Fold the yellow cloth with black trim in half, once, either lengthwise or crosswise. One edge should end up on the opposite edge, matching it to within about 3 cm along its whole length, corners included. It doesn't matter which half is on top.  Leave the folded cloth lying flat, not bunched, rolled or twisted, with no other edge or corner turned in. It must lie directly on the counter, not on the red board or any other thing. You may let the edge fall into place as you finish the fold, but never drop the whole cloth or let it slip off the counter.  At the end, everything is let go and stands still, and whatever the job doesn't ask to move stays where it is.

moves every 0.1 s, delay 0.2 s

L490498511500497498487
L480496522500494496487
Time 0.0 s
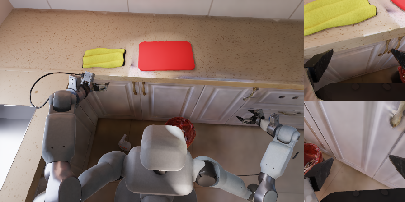C560 R655769383463559571589500546102e639754258 L433691395525555580595501470102e432644249

L475495527500493495490
L475495527500493495485
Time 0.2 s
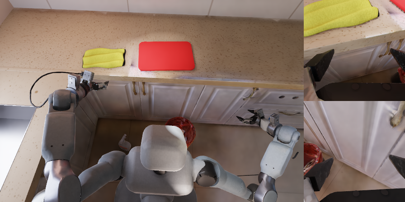C560 R655769383463559571589500546102e639754258 L431690398524554580596499472095e431644251

L474495527500492496487
L475496526500492496491
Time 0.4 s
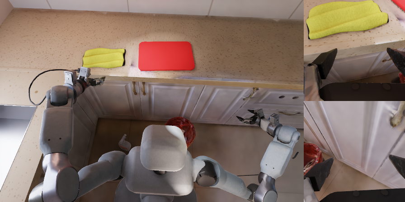C560 R655769383463559571589500546102e639754258 L425689405522553582597494478086e429642257

L475495527500493496484
L474495528500493495486
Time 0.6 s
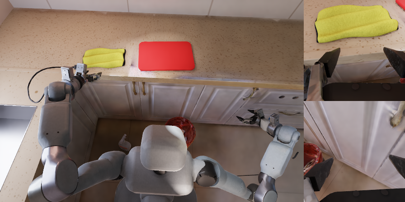C560 R655769383463559571589500546102e639754258 L421688410519552583598491484077e428640262

L475494527501493496490
L476495527501493496485
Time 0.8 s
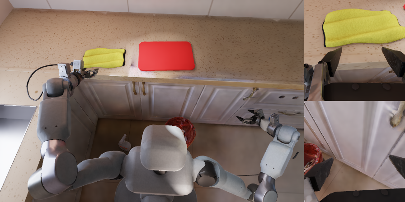C560 R655769383463559571589500546102e639754258 L416687416516552584599487488066e427639267

L477494527500493495487
L478495525500493496491
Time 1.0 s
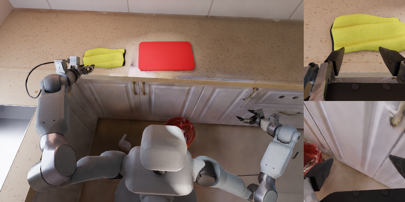C560 R655769383463559571589500546102e639754258 L412686420514551585599485492062e425639271

L486496516500496498500
L489497513500497498486
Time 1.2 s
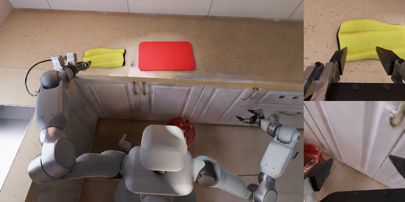C560 R655769383463559571589500546102e639754258 L408685425512551585598481497053e424638276

L489497514500496498486
L489498513500496499490e489504509
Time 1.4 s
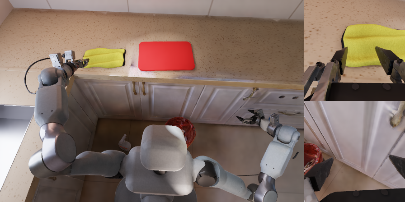C560 R655769383463559571589500546102e639754258 L405685428510550586598480500050e424638279

L492498510500498499500e486506506
L494497509501499498500
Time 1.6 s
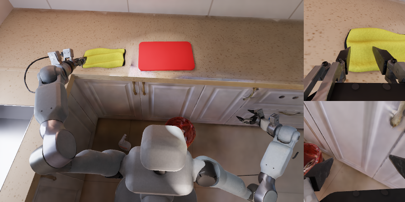C560 R655769383463559571589500546102e639754258 L402684431508551586598479504039e422639282

L494497508
L495499507500498499500
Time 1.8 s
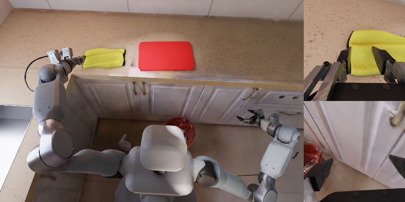C560 R655769383463559571589500546102e639754258 L401684433508550586597477504038e420640283

L495498506
L496498506500498499500e489505502
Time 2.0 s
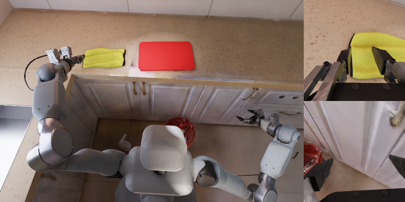C560 R655769383463559571589500546102e639754258 L400684434508550586597477505038e420640284

L496498505e487507500
L500498503
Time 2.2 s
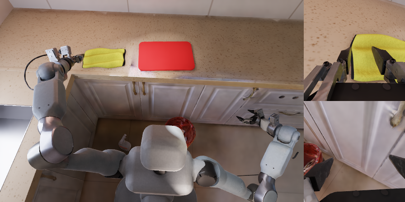C560 R655769383463559571589500546102e639754258 L399684435506550586597476507038e419640285

L500497501
hold
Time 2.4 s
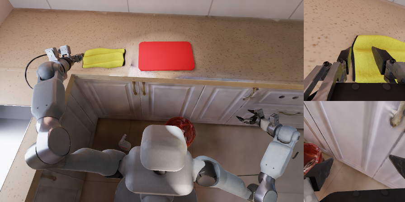C560 R655769383463559571589500546102e639754258 L398683436506550586597475507038e417641285

hold
hold
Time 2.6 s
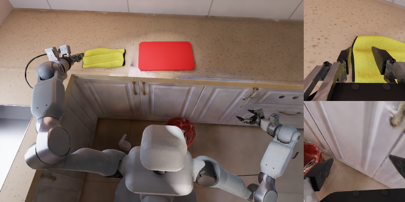C560 R655769383463559571589500546102e639754258 L398683436506550587597475507038e416641285

hold
L498509509
L497516515
L497520516
L497515513e485509511
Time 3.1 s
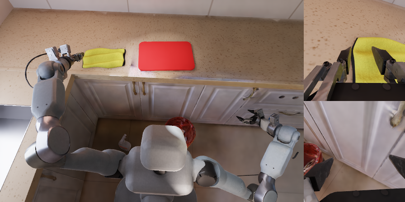C560 R655769383463559571589500546102e639754258 L398686439506549587597475507038e415642288

L498510510e484510506
L501509507
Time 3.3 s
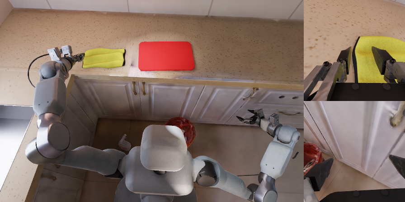C560 R655769383463559571589500546102e639754258 L397688441506550587597476507038e414643290

L502508505
L500509503
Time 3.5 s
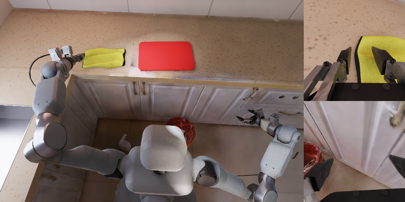C560 R655769383463559571589500546102e639754258 L397690443506550587597475507038e411645291

L501510503e488508500
L501508502e486509499
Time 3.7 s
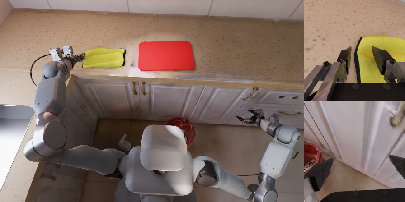C560 R655769383463559571589500546102e639754258 L397691444506549587597475507038e410645292

L503507502
L503506502
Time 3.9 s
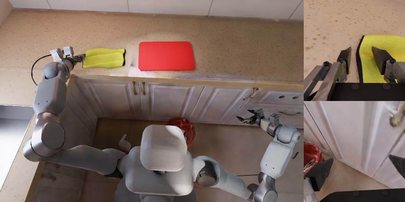C560 R655769383463559571589500546102e639754258 L396693444506550587597476508038e408646292

L501506502
L501505501500500500462e494505500
